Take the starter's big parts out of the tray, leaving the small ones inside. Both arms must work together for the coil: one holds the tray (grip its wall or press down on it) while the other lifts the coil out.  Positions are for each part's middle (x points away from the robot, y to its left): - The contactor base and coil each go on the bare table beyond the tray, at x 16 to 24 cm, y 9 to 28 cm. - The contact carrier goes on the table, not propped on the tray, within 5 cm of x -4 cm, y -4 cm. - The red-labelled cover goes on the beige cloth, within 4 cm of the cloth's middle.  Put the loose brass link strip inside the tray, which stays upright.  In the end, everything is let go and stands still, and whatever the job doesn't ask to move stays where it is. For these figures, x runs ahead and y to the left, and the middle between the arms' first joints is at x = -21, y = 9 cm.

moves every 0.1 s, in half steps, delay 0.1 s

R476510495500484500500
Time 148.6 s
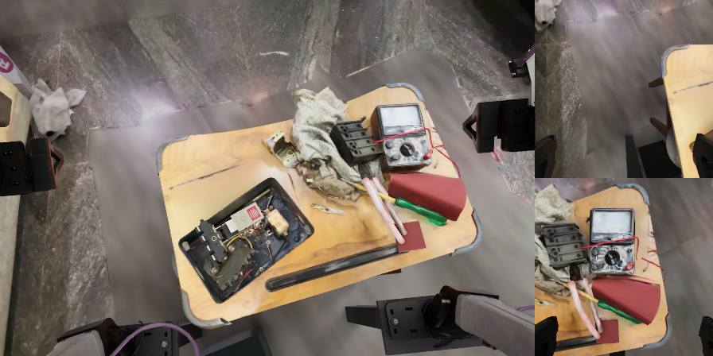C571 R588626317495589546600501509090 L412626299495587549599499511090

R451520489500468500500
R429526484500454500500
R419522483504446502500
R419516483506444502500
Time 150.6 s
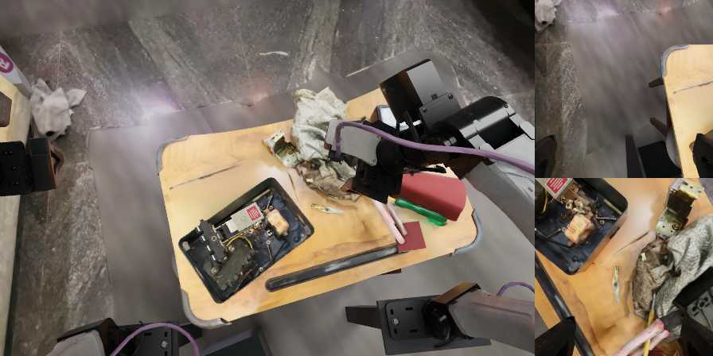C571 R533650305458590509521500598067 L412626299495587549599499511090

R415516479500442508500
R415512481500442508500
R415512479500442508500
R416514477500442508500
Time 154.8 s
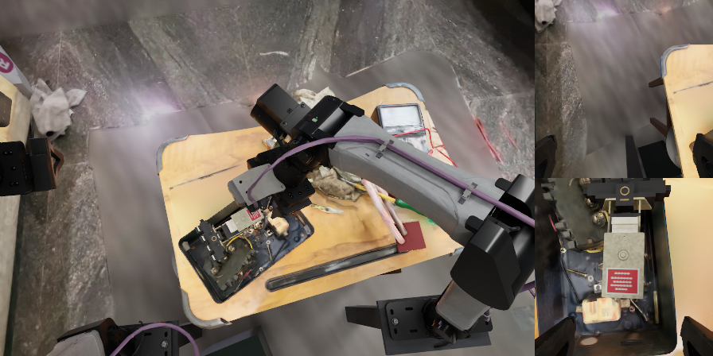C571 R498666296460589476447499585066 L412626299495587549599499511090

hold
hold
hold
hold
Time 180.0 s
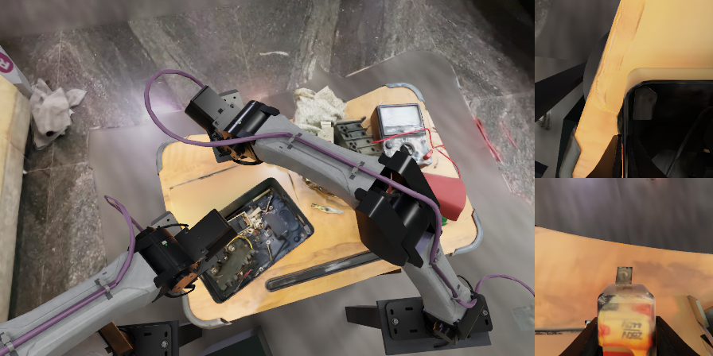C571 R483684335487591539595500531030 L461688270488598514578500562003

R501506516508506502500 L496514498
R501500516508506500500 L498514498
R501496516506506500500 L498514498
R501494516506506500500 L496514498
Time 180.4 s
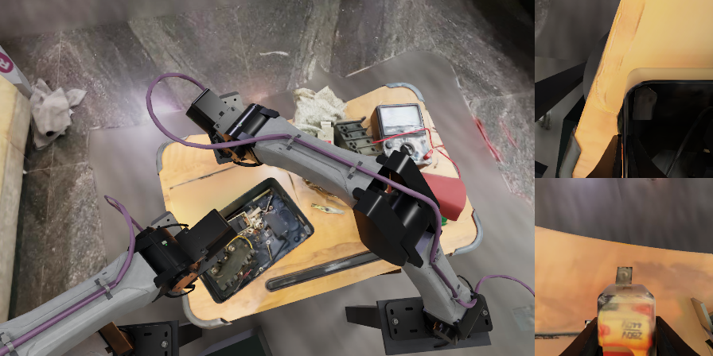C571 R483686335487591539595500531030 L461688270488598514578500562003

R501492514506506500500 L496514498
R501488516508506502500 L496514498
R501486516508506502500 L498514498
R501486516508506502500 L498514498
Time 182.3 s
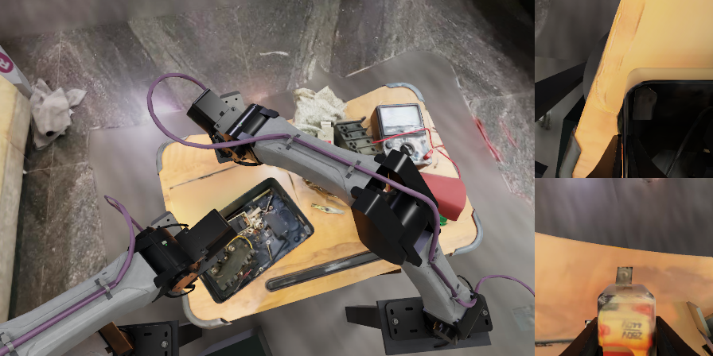C571 R483686336489591541595498530030 L461688270488598514578500562003

R496488504 L498514498
R496488504 L498514498
R496494504 L498514498
R496500504 L496514498
R498504502 L496514498
R498510502 L498514498
R500516500 L498514498
R500514500 L498514498
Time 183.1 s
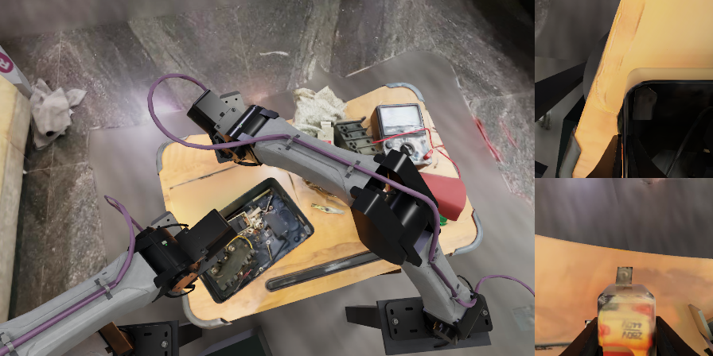C571 R483687337488590542596499530030 L461688270488598514578500562003

R500518502 L496514498
R500520502 L498514498
R500522500 L498514498
R500524500 L498514498
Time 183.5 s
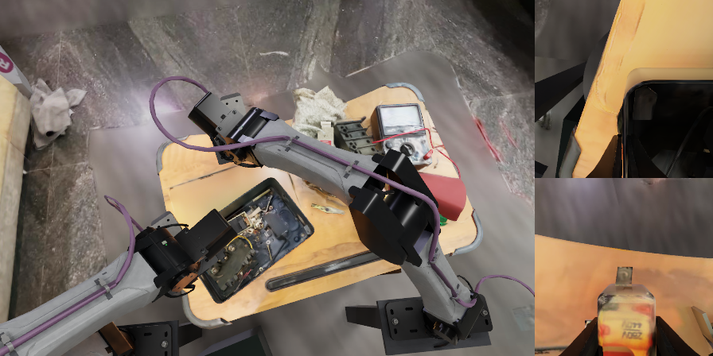C571 R483688337488590542596499530030 L461688270488598514578500562003

R500526500 L496514498
R502528500 L496514498
R502528500 L498514498
R502530500 L498514498
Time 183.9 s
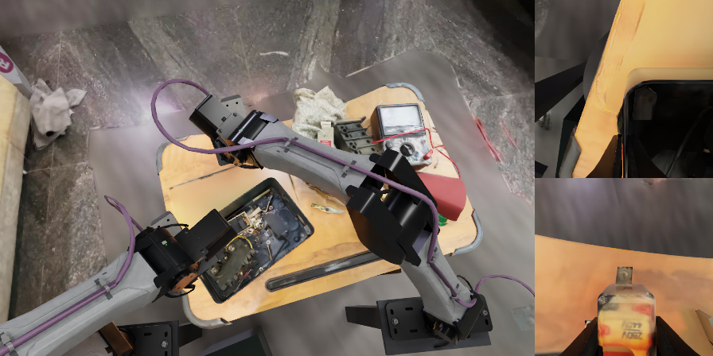C571 R483690337488590542596499530030 L461688270488598514578500562003

R500526500 L496514498
R500528500 L498514498
R502528500 L496514498
R502528498 L496514498
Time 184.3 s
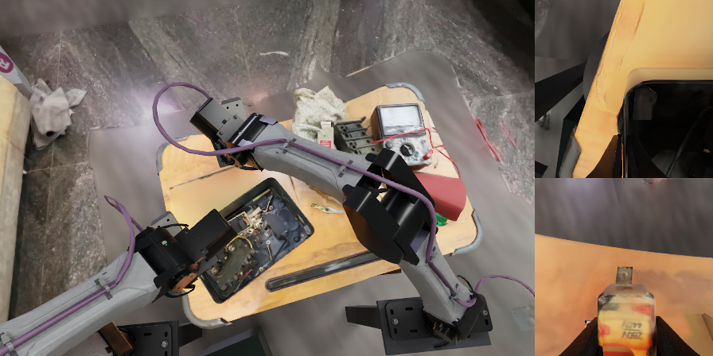C571 R483692337488590543596499529030 L461688270488598514578500562003

R504528496 L498514498
R504528496 L498514498
R500500500500500500500 L496514498
L498514498
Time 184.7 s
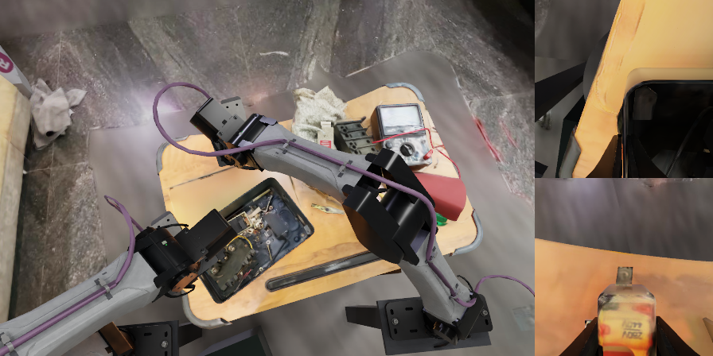C571 R482692337487589544596500529030 L461688270488598514578500562003

L498514498
L498514498
R500502500500500500514 L496514498498498502523
R500502500500500500512 L496514498498498502523
R500502500500500500507 L496514498498498502514
L496512496
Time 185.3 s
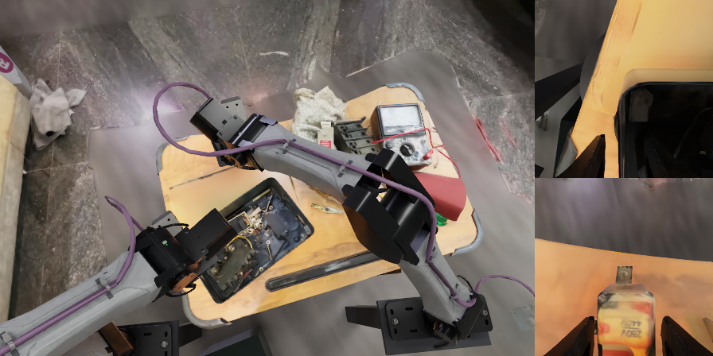C571 R482692337487589544596500529042 L462688270489598515578499562025

L494512494
L494512494
R502456494 L493466490
R501410490 L493420488
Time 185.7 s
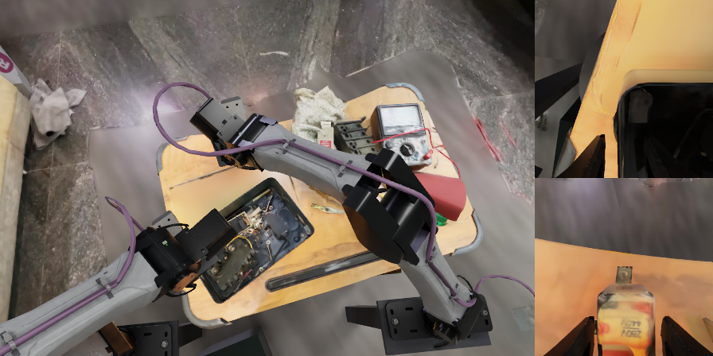C571 R482692337487589544596500529042 L462688270489598514578500563025

R501382486 L490412495498508502500
R503366484 L482428501500518502500
R511368477 L468462494494526508500
R532384464498492498500 L458478503493540510500
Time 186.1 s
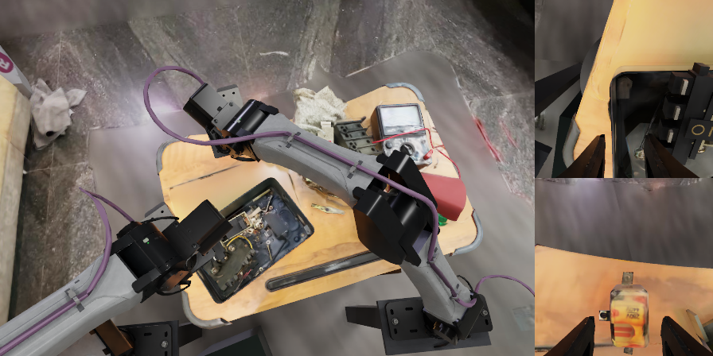C571 R482681338487589544596500529042 L462676271492598517579496561025

R547402453496482494500 L461476518494550506500
R568436438491468490500 L466474528498556502540
R576466431489458491500 L472474530500560500540
R561486440490462493500 L483480521500552500540
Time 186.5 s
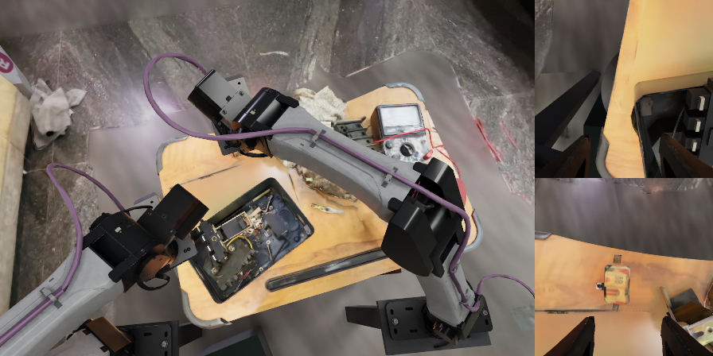C571 R488669333487590542593497536042 L454674274491598516589501546055

R551490451492460496495 L483480521500554500525
R545488451492456500495 L483480525500554500514
R541488453492460502495 L485480525502546500500
R545482451494458502500 L486478527502550498500
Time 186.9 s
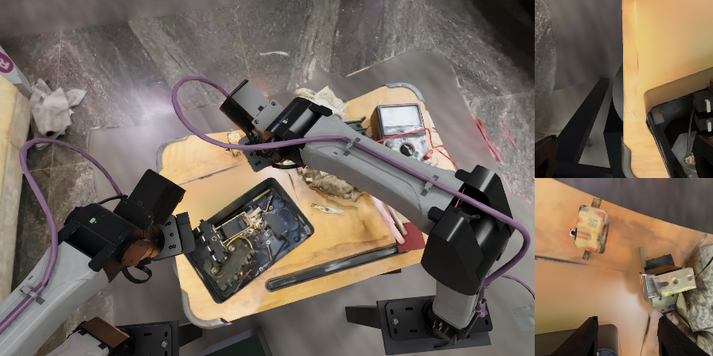C571 R500671325487593534586493551037 L450672278494599516596502527088

R547482449494454504500 L484478527502554498500
R541486449494458502500 L486480527502546498500
R545488449492456502500 L488480527504550498500
R547490447492454502500 L486480529502552498500
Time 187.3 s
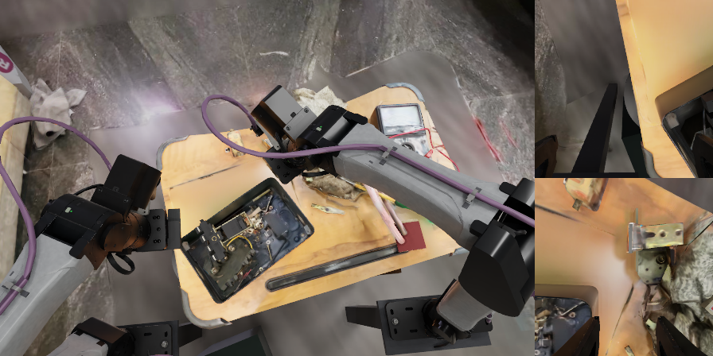C571 R509671320484594529576493565035 L445669282497599517600502508088

R545496447492458500500 L488482527502546498500
R549494443492456500500 L486482529502548498500
R552494439490452501500 L486484529500552498500
R549498443490458501500 L488486527500546498500
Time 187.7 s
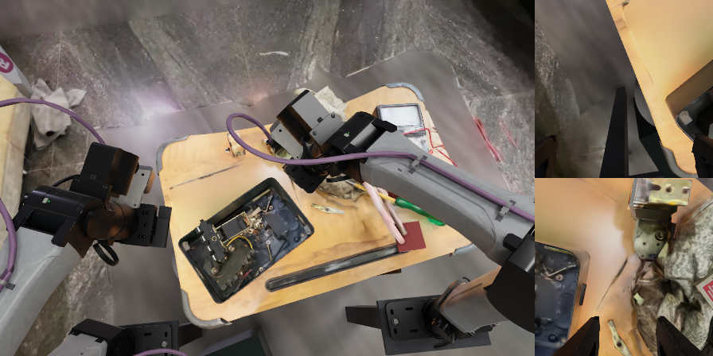C571 R518671314482596523563493577035 L441667285500599517599502489088

R552498439488456499500 L488486529502550498500
R558502432488452497500 L486484531502552498500
R552502435486458497500 L488486529502546498500
R556508433486454497500 L486484533502550498500
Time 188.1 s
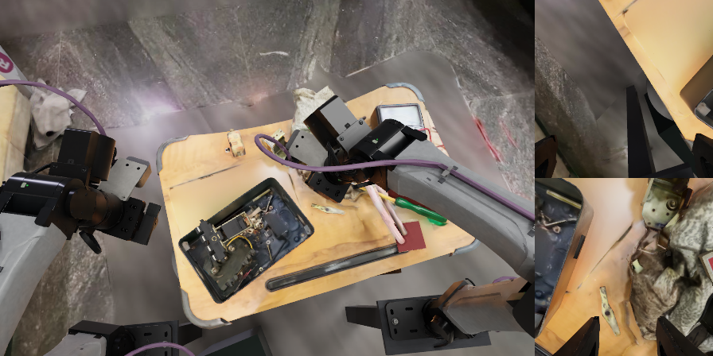C571 R527672309482597517548494587035 L437665289503599516595502470088

R556514431486448497500 L484484533502556496500
R546536433486456497500 L482482535502554496500
R529546442486468499500 L488484529502550496500
R509536457490478503500 L499490518502538496500
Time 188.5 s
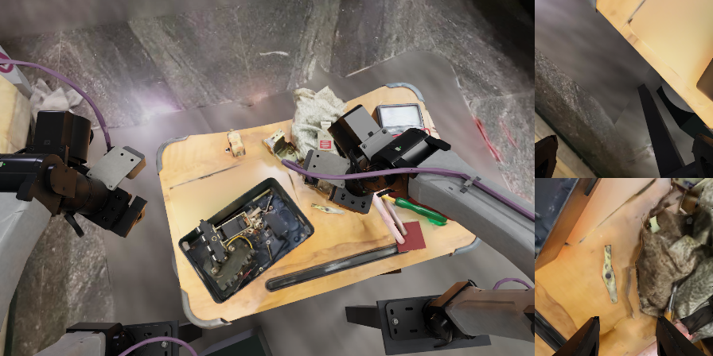C571 R536676303484598510531496595035 L432662294506599515587502451088

R494532472492486506500 L507494510502526496500
R487530483494490508500 L508498506500516496500
R485532485494494508500 L508498508502510494500
R485536481492494506500 L509498510502508494500
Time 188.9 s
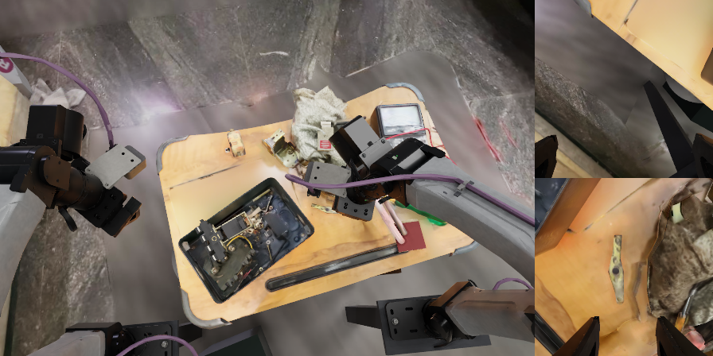C571 R537681301484598508526496596035 L432662295508599514581502442088

R487532481492494506500 L509498510502506494500
R489524481492496506500 L509498510502504496500
R491520479492496506500 L509498510502504496500
R491522479492496506500 L509498510502504496500
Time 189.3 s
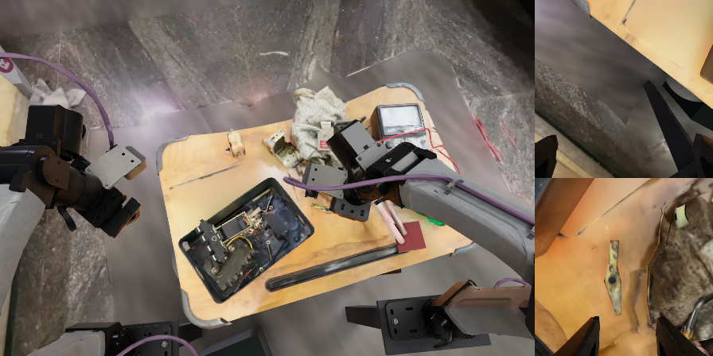C571 R536685302484598509526495596035 L432662295508599514581502441088

R491526477490496505500 L509498510502504496500
R490526475490496505500 L509498510502504496500
R490520475490496505500 L509498510502504496500
R492514474490496505500 L509498510
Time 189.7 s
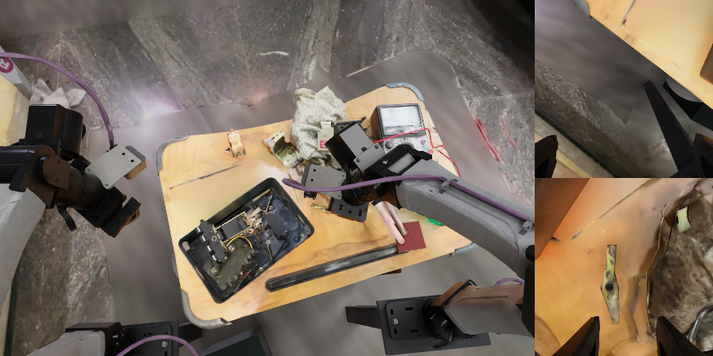C571 R536687302483598510526495596035 L432662295508599514580502441088

R492510474490496505500 L506498508
R492510472488496505500 L504498506
R494508470488496503500 L502498504
R494508470488496503500 L502498504
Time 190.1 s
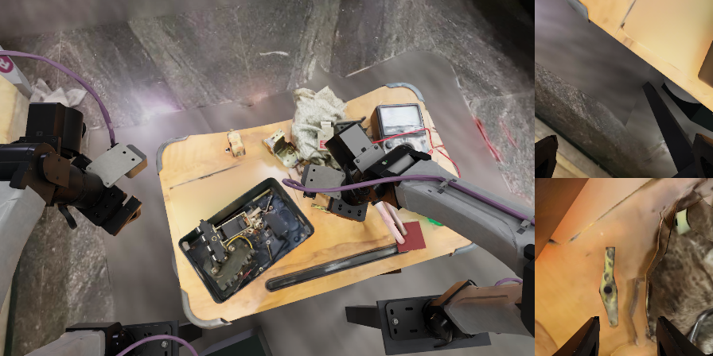C571 R536688303483598510526495596035 L432662296510599514580501440088

R494508472488496505500 L502500504
R494508470488496505500 L502500504
R494508470488496503500 L502500504
R494508472490496503500 L502500504
R494508472490496503500 L502500504
R494508472488496503500
R494506472490496503500
R494506472490496503500
R494506472490496505500
R494506472490496505500
R494506472490496505500
R496506472490496503500
R496506472490496503500
R496504474490496503500
R497504476490496503500
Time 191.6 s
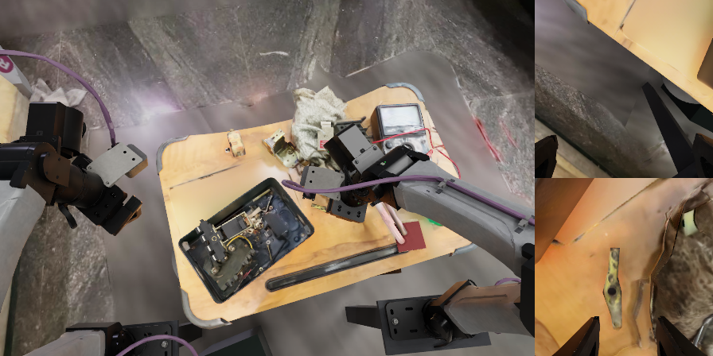C571 R535688302483598509526496597035 L432662296510599514580500440088

R497504478490496503500
R499504478492498502500
R499504478492498502500
R499504478492498502500
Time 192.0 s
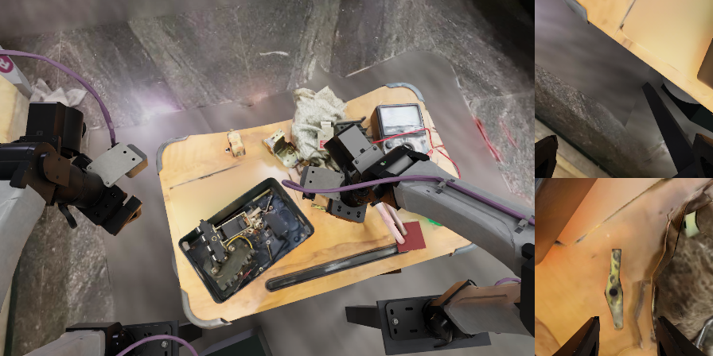C571 R535688302482598508525496597035 L432662296510599514580500440088

R499504478492498502500
R499504480492498502500
R497508478492498502500
R493514476492500502500
R493516476492500502500
R491518477492502502500
R491520479492504502500
R493520480494504502500
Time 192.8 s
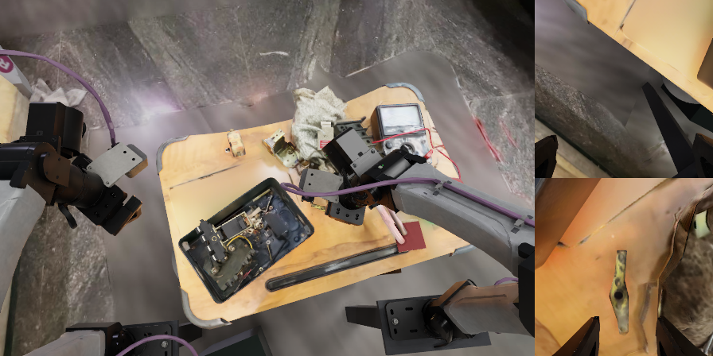C571 R535690301482598508526497596035 L432662296510599514580500440088

R493522482494502502500
R493522484494500500500
R493520484494500500500
R493520484
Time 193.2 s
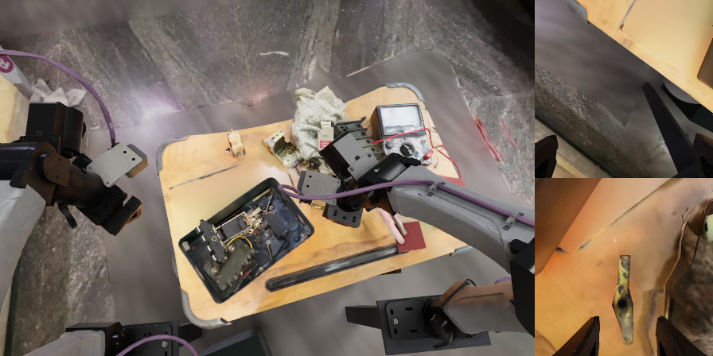C571 R534692300482598508528497596035 L432662296510599514580500440088

R495520486
R497520486
R497522486
R497522486
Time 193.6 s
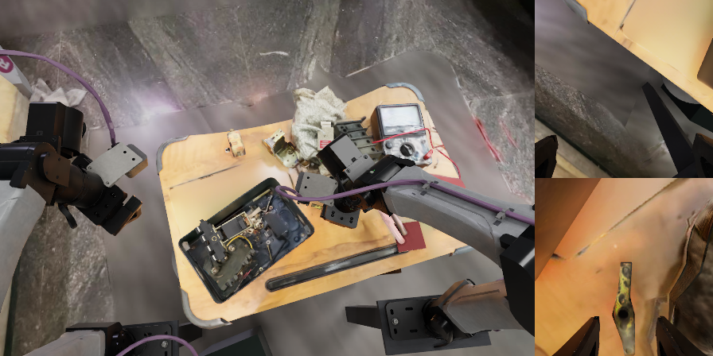C571 R533694300482598508528498596035 L432662296510599514580500440088

R495522486
R495522484
R495522484
R497520486
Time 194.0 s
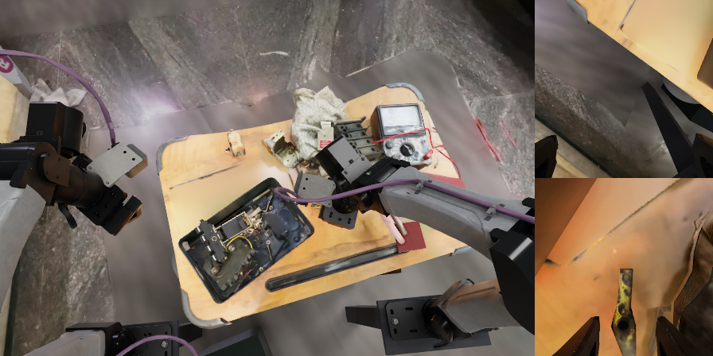C571 R533697300482598508528498596035 L432662296510599514580500440088

R497522486
R497522486
R497520486
R500500500500500500500
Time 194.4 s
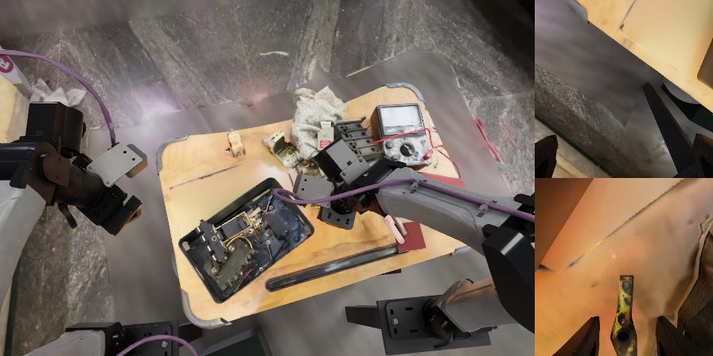C571 R532698300482598508528498596035 L432662296510599514580500440088

hold
R500498500
R500496498
R500494498
R500496496
R500500496500500500495
R500504496500500500495
R500502498500500500492
R500504496498500500492
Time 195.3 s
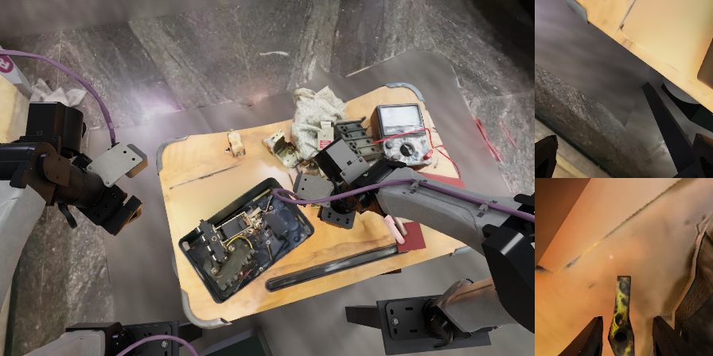C571 R532698301482598509528497596030 L432662296510599514580500440088

R502504494498500500492
R502504492496500500492
R502504492496500500492
R504504492496500500492
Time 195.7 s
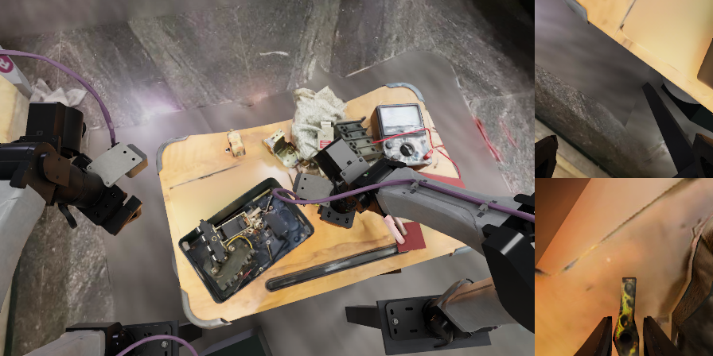C571 R532698301481598509528496596018 L432662296510599514580500440088

R501504490496500500493
R501504490496498500493
R501504490496498500495
R501504490496500500495
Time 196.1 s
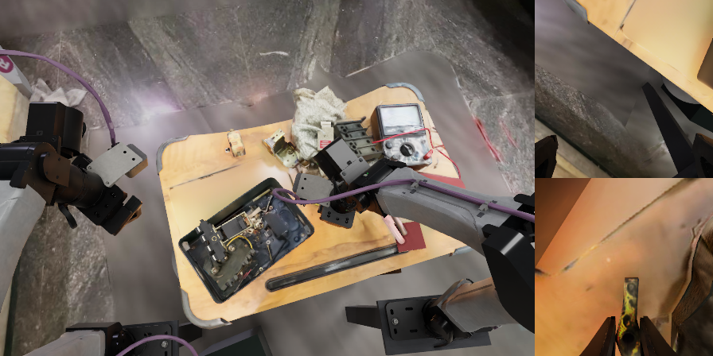C571 R532698301481598509528496596015 L432662296510599514580500440088

R503466490496500500506
R503430490
R504394492
R504370494
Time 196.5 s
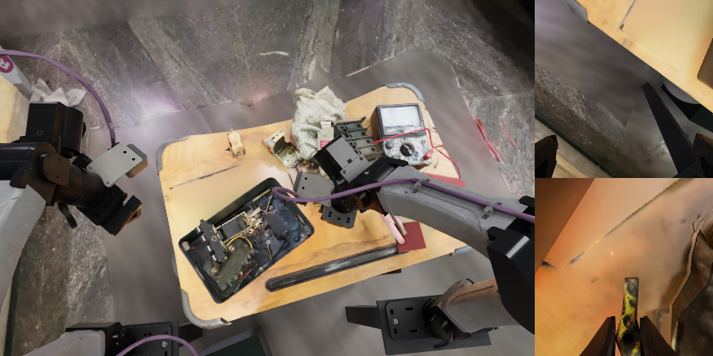C571 R532694301482598508528497596015 L432662296510599514580500440088

R501380484496496500500
R502400470492494496500
R495436458490480493500
R489458455490466493500
